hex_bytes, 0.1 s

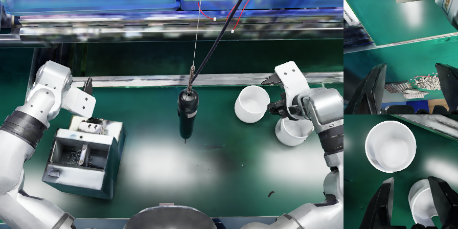R 248 750 323, -17 91 38, 92 0 39, 39. L -279 702 302, -41 91 8, -23 -2 -97, 55. Camera 868, 0 93 37, 100 0 0

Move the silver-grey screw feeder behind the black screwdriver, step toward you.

8008008008008008008108648727AE7EE8257DC56E
